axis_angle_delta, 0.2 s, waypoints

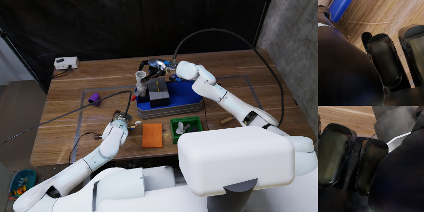R 610 137 247, -5 84 -54, -100 -6 0, 47, tips 32 -130 246, 33 -191 247, 32 -137 143, 51 -142 133, 63 -144 118. L 431 251 55, 2 25 -97, 100 2 3, 46, tips -45 138 236, -45 194 236, -17 148 143, 1 155 132, 19 160 122. Camera -149 142 1039, 58 -7 -81, -12 -99 0

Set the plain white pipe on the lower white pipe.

right position: 0.0 0.0 0.0; rotation: 0.96 -0.18 -0.23 0.2; gripper: 7.3; thumb: 0.0 0.1 0.0; index: 0.0 0.1 0.0; little: 0.0 0.0 0.0
left position: 0.0 -0.1 0.1; rotation: -0.90 0.30 0.31 0.7; gripper: 4.9; thumb: 0.0 0.0 0.0; index: 0.0 -0.1 0.0
